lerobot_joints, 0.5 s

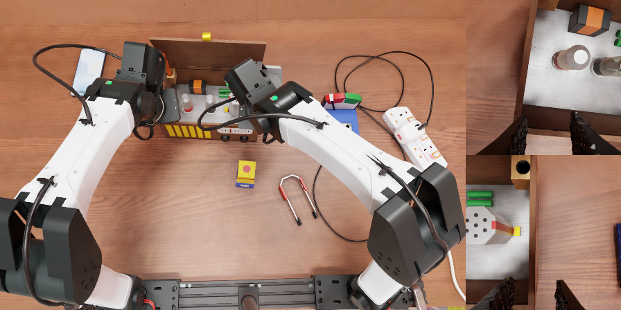R joints 36 109 85 -47 17 37, 393 -45 126, 46 -5 -89, -8 -100 1, 31. L joints -10 99 76 -44 2 -17, 402 170 128, 37 -11 -92, 7 -99 15, 31. Camera 65 30 792, 32 -1 -95, -3 -100 0
{"right_j1.pos": 35.8, "right_j2.pos": 108.7, "right_j3.pos": 84.9, "right_j4.pos": -47.3, "right_j5.pos": 17.2, "right_j6.pos": 36.5, "right_grip.pos": 32, "left_j1.pos": -9.7, "left_j2.pos": 99.4, "left_j3.pos": 75.8, "left_j4.pos": -44.0, "left_j5.pos": 2.1, "left_j6.pos": -16.9, "left_grip.pos": 32}

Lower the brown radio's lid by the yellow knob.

{"right_j1.pos": 35.8, "right_j2.pos": 108.7, "right_j3.pos": 84.9, "right_j4.pos": -47.3, "right_j5.pos": 17.2, "right_j6.pos": 36.5, "right_grip.pos": 31, "left_j1.pos": -8.5, "left_j2.pos": 96.5, "left_j3.pos": 70.1, "left_j4.pos": -36.3, "left_j5.pos": -2.5, "left_j6.pos": -4.6, "left_grip.pos": 30}
